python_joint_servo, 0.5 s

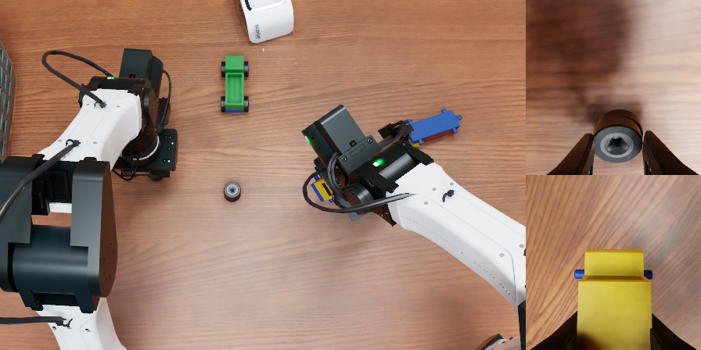R joints 34 94 59 -39 13 91, 310 -87 89, 38 -1 -92, -79 -53 -32, 32. L joints -4 116 74 -50 -1 -4, 351 212 25, -1 0 -100, -5 -100 0, 27. Camera 24 60 916, 33 -3 -94, -4 -100 2
right.servo_j([0.587, 1.645, 1.034, -0.687, 0.221, 1.592])
right.gripper.move(0.032)
left.servo_j([-0.075, 2.023, 1.292, -0.866, -0.018, -0.070])
left.gripper.move(0.027)

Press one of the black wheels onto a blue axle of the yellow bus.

right.servo_j([0.452, 1.357, 0.683, -0.284, -0.143, 1.449])
right.gripper.move(0.000)
left.gripper.move(0.024)
